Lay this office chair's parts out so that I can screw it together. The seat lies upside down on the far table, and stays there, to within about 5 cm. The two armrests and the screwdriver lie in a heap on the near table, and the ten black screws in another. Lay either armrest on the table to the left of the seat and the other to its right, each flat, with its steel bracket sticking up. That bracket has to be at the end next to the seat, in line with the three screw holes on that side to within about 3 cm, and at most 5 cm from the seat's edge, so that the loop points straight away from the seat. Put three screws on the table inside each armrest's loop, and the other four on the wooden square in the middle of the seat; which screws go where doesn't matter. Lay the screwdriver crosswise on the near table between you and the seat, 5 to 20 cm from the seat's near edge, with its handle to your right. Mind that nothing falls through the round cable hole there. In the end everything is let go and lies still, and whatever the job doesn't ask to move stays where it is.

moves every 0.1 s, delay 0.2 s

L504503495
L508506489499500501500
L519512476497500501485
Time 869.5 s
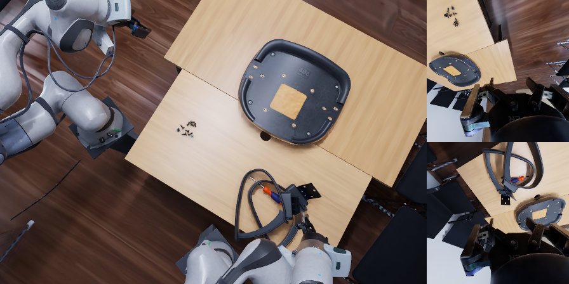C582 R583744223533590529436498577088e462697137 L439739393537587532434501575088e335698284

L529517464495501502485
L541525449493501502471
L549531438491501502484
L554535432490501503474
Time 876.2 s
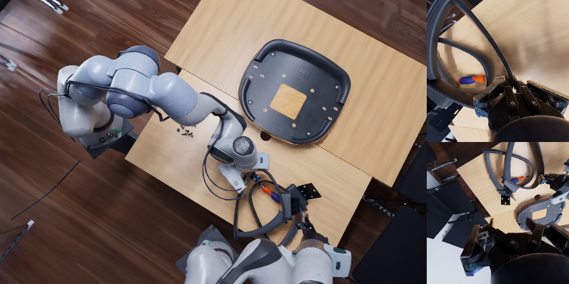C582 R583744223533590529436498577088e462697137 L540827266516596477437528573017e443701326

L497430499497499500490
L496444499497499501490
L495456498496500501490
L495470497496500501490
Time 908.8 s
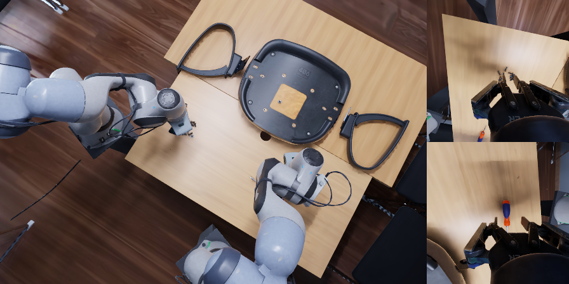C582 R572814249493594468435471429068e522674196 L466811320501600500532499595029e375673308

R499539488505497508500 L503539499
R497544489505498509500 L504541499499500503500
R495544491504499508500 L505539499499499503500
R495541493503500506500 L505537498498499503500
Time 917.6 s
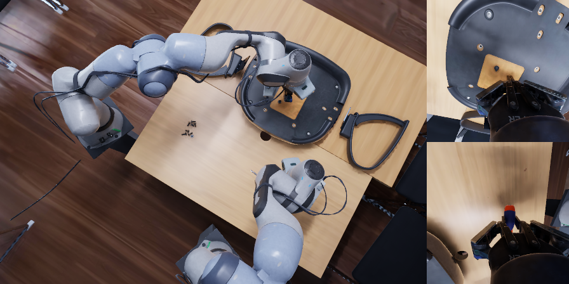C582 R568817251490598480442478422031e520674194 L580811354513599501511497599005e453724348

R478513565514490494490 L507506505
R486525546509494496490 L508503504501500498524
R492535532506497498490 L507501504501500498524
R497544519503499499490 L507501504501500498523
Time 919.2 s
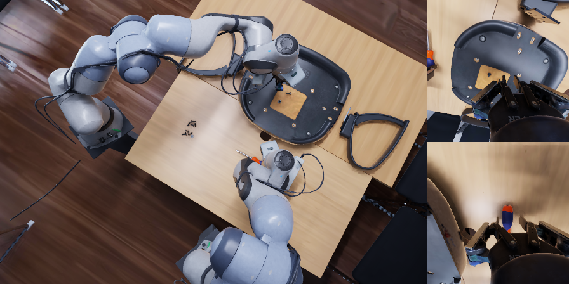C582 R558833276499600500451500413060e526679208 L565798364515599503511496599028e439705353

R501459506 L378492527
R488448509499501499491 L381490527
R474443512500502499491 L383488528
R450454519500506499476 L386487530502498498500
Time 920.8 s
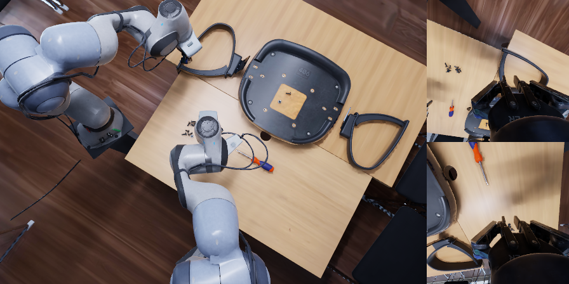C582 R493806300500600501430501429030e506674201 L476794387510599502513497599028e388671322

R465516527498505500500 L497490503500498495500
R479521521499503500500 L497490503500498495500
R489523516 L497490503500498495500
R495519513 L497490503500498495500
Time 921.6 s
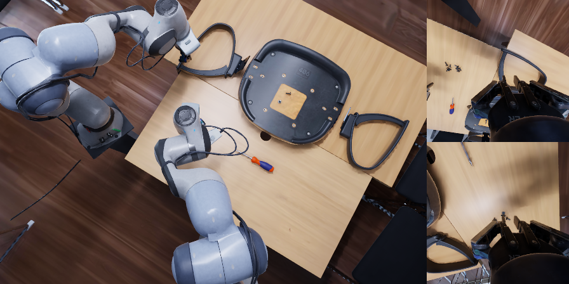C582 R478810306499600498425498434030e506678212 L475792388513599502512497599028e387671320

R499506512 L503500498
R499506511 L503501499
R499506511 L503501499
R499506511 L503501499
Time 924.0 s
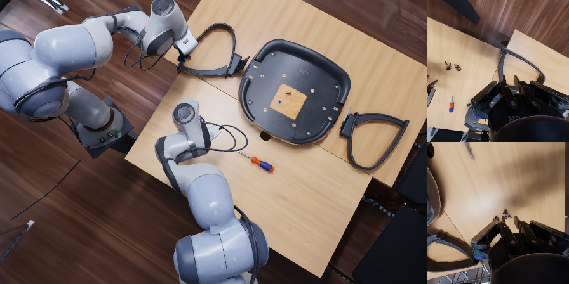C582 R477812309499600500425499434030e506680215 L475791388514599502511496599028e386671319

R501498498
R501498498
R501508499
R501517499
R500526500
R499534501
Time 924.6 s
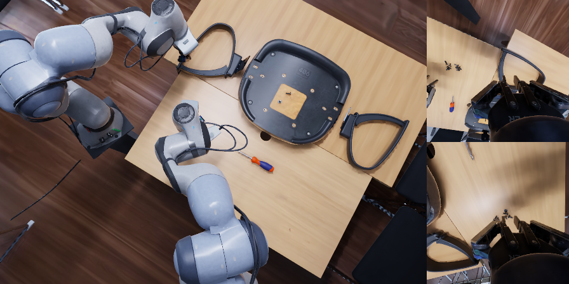C582 R477812309500600500425500434030e506680216 L475791388515599502511496599028e386671319

R499540503
R499542504
R499540504
R499538504
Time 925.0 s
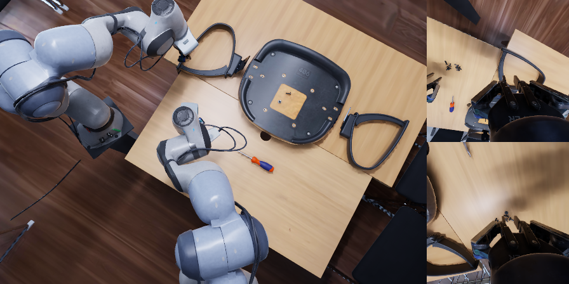C582 R477819309501600500425501434030e507682219 L475792388515599502511496599028e386671319

R499533504
R499529505
R500525505
R500522506
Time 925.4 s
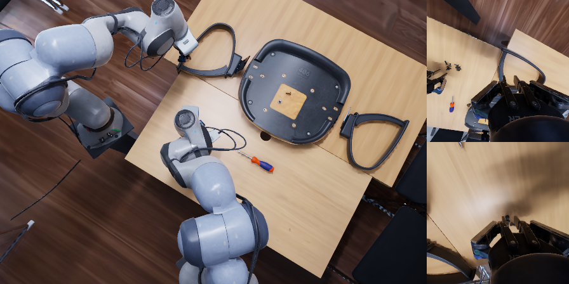C582 R477828308500600500425500434030e508686225 L475792388514599502511496599028e386671319

R500519506
R500516507
R500514507
R500512506
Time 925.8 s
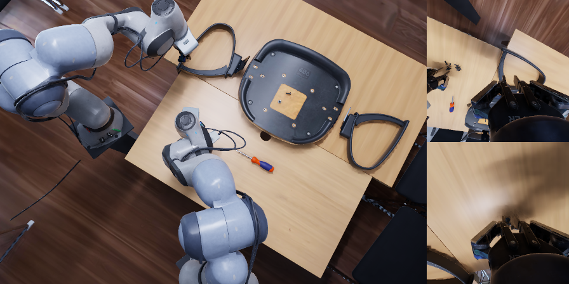C582 R477833308500600500425500434030e508688228 L475792388514599502511496599028e386671319

R500511506500500500470
R501509506500500500470
R501509506500500500471
R501508506500501500488
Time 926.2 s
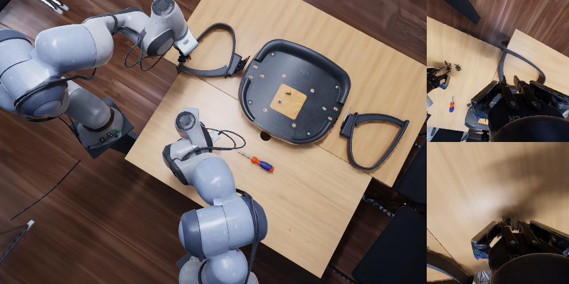C582 R477834308500600500425500434021e508689229 L475792388514599502511496599028e386671319

R501506505
R500504505
R500496505
R501489505
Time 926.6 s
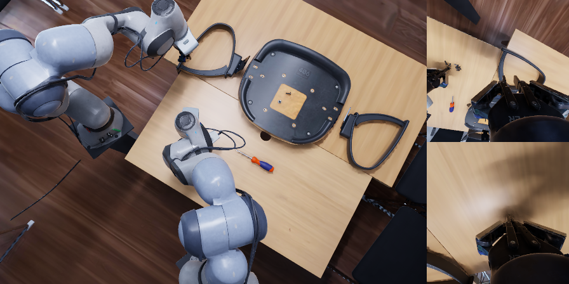C582 R477834308500600500425500434005e508689229 L475792388515599502511496599028e386671319

R508474502499503500496
R516459497499506500496
R537452488499515500496
R556450480499522500496
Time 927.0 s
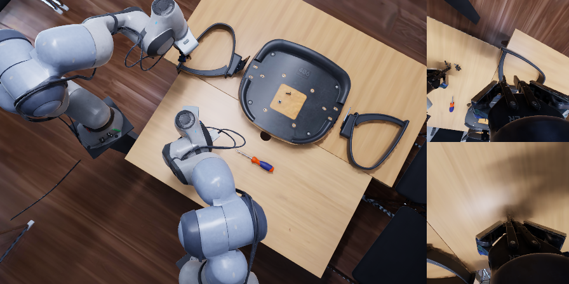C582 R477831310501600501424501435005e508688227 L475792388515599502511496599028e386671319

R575454470500528500496 L499501493500498501500
R585459464500532500496 L498502486499497501500
R590464461500535500496 L496505470499493502505
R590467461501536500496 L493508455498489503505
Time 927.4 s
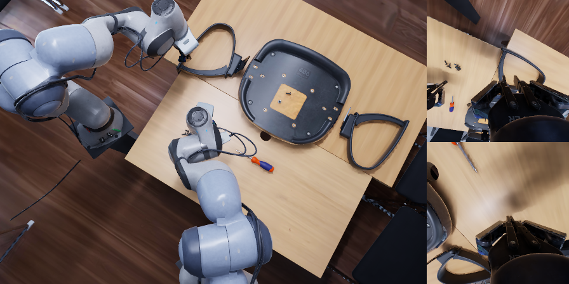C582 R493818309502600502412502452005e509681217 L475792388515599502510496599028e386671319

R588472464501537501496 L487512435498485504507
R587476466501538501496 L482513422499482505500
R587482468502538502496 L477512415500480505500
R587487471502539502496 L473511413501478506500
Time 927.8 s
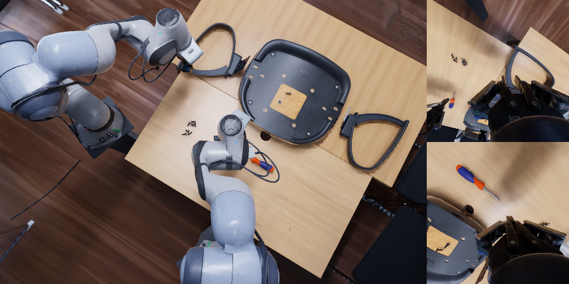C582 R521809301504600503401505486005e511675204 L477795375513599499500501600035e385671317

R587493473503539503496 L471511414502477506500
R587497476503539503496 L471511417503477506500
R588499482503538503496 L472512422503477506500
R589499489504538503496 L473512426503477506500
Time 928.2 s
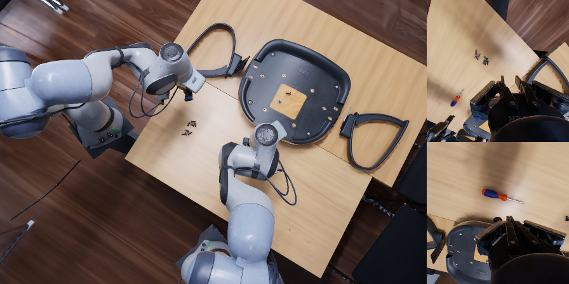C582 R550805294506600503403505525005e515674199 L475800346507600497479505598036e379673306

R591501497505538503496 L476511437503479505500
R593505502505539503496 L478510446503481504500
R595509507504539504496 L482514462504485503500
R596512511504539504496 L484518475504488503500
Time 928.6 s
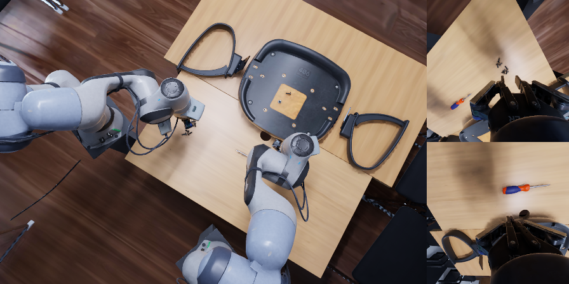C582 R577802288509600505420504560005e520675199 L471804321502600496458504591036e373675299

R597515514504538504496 L487518490504492502500
R598517515504538505496 L490519500503495501500
R598519516505537505496 L493515507502497500500
R599521517505537505496 L495512509e505502494
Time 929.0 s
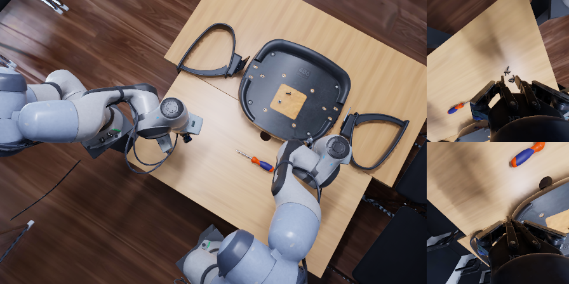C582 R605802288511599506450500587005e531680206 L468807310500600498449502586036e371677296

R599525518505537504496 L496509509e504502493
R599528519505537504496 L496507510
R598530521506536504496 L497506510
R597532521506535504496 L497505510
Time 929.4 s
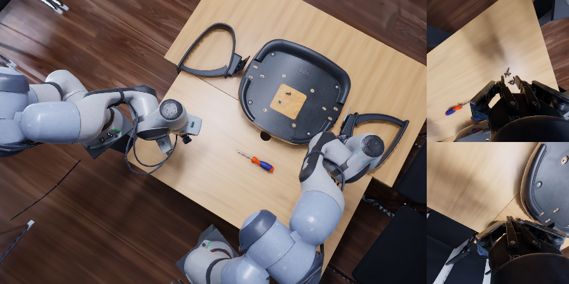C582 R633805291512599507486495599005e544691216 L468810309500600498448502585036e372676296

R588534520506531504496 L497505510
R580536519505527504496 L497505510
R558542516504518503496 L497505510
R541546514504512502496 L497505510
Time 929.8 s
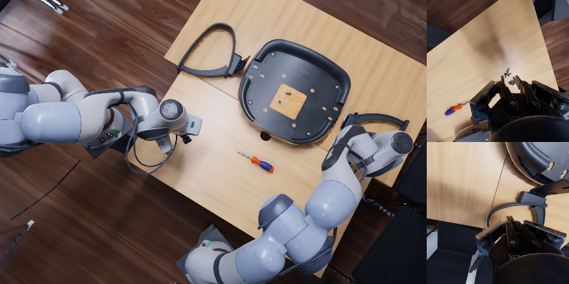C582 R659811294513599507522490597005e557709224 L468810309499600498447502585036e372677296

R523542511503506502496 L497504509
R512534508502503502496 L497503507
R507520506502501502496 L498501504
R505510504502501502496 L499500503
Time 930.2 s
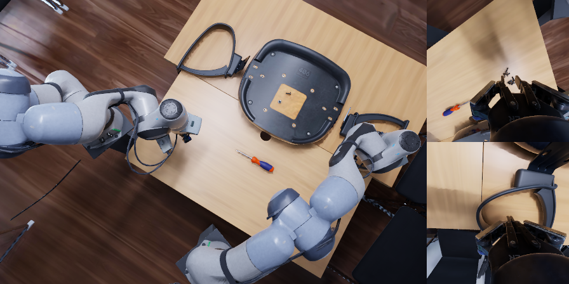C582 R670823297513599507534489593005e565726227 L467811311499600499447501585036e373677295

R504505502503501502496 L499499502
R503505500502501503496 L499499502
R503506499502501503496 L499499502
R502507499502501503496 L499499502
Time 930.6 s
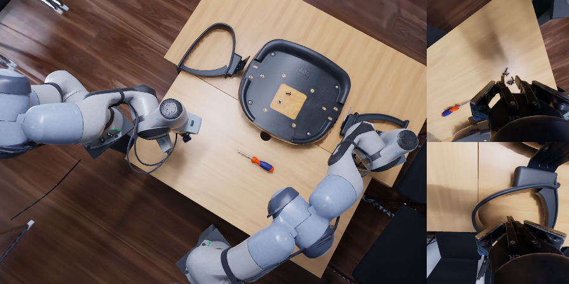C582 R671825298514599507535488593005e566729228 L467811311499600499447501585036e373677295

R503508499502500503496 L499499502
R502508498502500503496 L499499502
R502508498502500503496 L499499502
R502508498502500503496 L499499502
R502508499502500503496 L500499502
R502508499502500503496 L500499502
R503508499 L500498501
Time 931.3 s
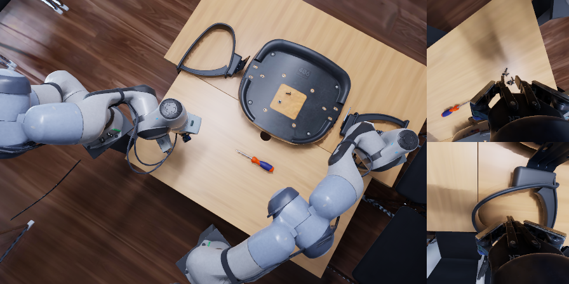C582 R671824298514599508535488593005e566729228 L467811311499600499447501585036e373677295

R503507499
R503506500
R502506500
R502506500
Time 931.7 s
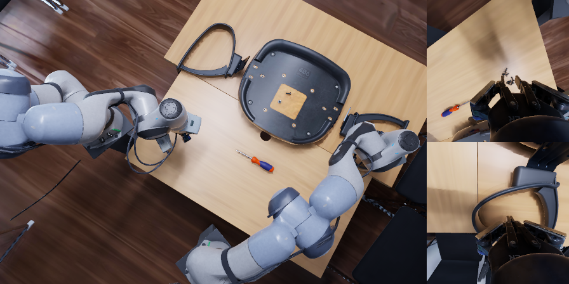C582 R671825298513599508536488592005e566730228 L467811311499600499447501585036e373677295

R502506499
R502506499
R502506499
R502506499
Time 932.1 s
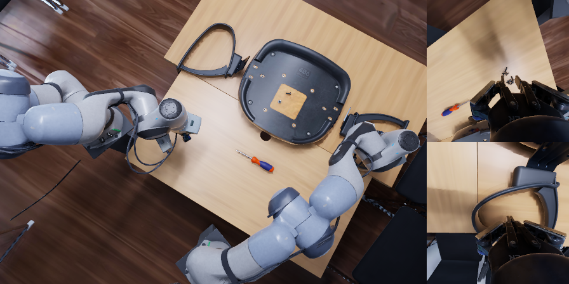C582 R671825298513599508536488592005e567730228 L467811312500600499447501585036e373677295

R502506499 L498501499
R503505499 L498501499
R503503500
R502502500
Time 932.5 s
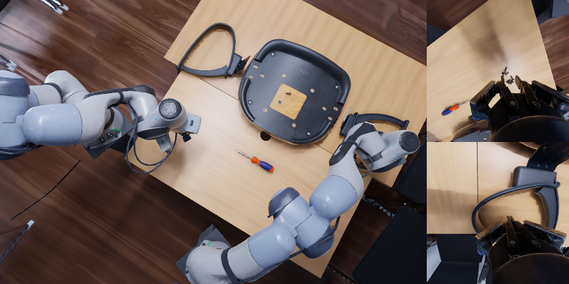C582 R671826298512599509536488592005e567730228 L467811312500600500447500585036e372677294

hold
hold
hold
hold
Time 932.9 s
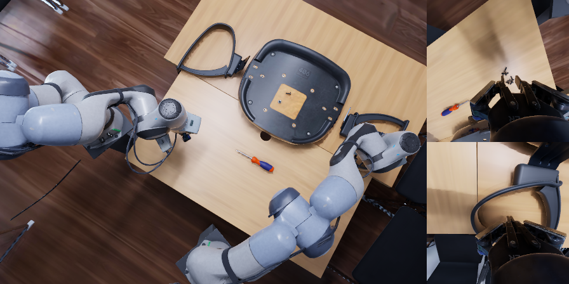C582 R671827298512599509536487592005e567732228 L467811312500600500447500585036e372677295

Le502494514
Le505490528
Le508485541
L500502499e513483553
L501507497e520482560
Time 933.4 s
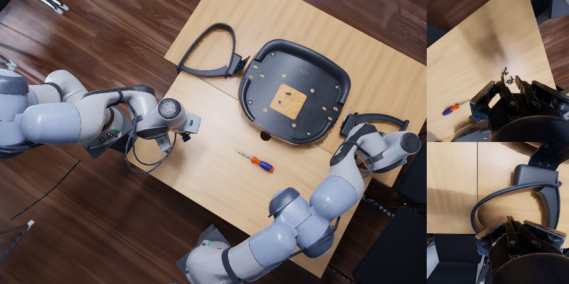C582 R671827298511599509535487593005e567732227 L467810312500600500448500585036e371676297

L501511496e526483563
L501514497
L501516498
L502515500
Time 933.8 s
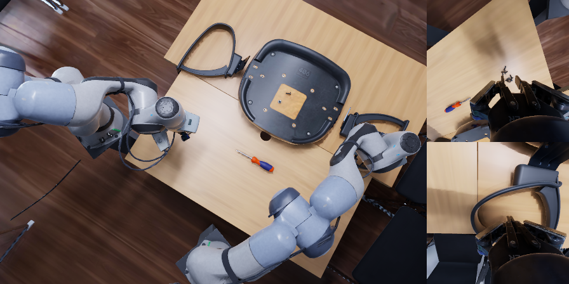C582 R671827298511599509535487593005e567732227 L466807312501600499448501585036e370673309

L502512502
L503510503
L503510503
L503510504
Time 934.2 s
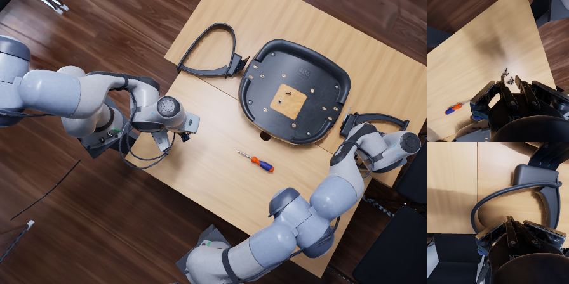C582 R671827298511599509535487593005e567732227 L466808311500600497448502585036e372672314

L503510504
L503510504
L503510504
L503510504
L502509502
L502508501
L501505500
L502502500
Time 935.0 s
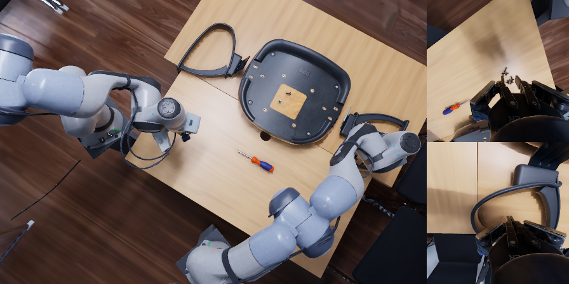C582 R671827298511599509535487593005e567732227 L466810311500600499447501585036e374671315

L502499500
L502498501
L502498501
L502498501
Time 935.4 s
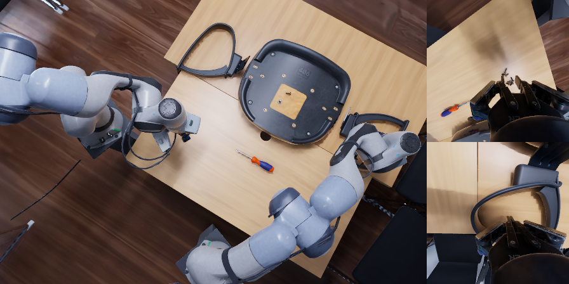C582 R671827298511599509535487593005e567732227 L466811311499600499447501585036e376671316

L502498501
L502498500
L502498500
L502498500
L502498500
L503508500
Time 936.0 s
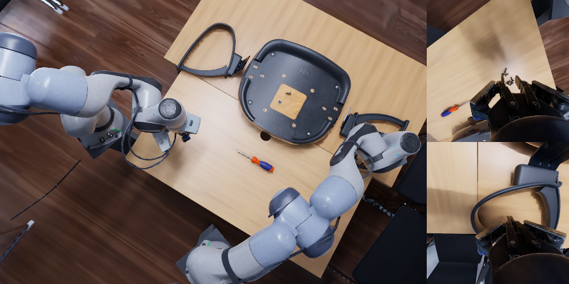C582 R671827298511599509535487593005e567732227 L466811312499600499447500585036e376671316

L504518500
L504527500
L502535500
R500506500 L500539500
R500513500 L500540502
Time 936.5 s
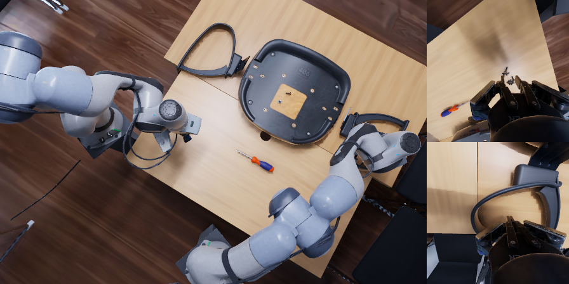C582 R671827298511599509535487593005e567732228 L468814312501600500448501585036e380671317

R500518500 L500537503
R501520501 L499534502
R502517502 L500529501
R504513504 L500526500
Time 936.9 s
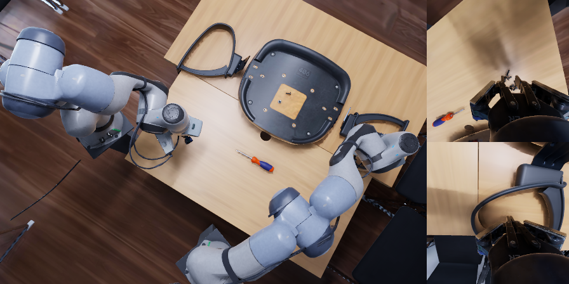C582 R671829297510599508535489593005e568733228 L468825312500600500448500585036e393672320

R505507504501500498524 L501521500
R505503504501500498524 L502517500
R505501504501500498524 L503513502
R504501504501500498511 L504511503
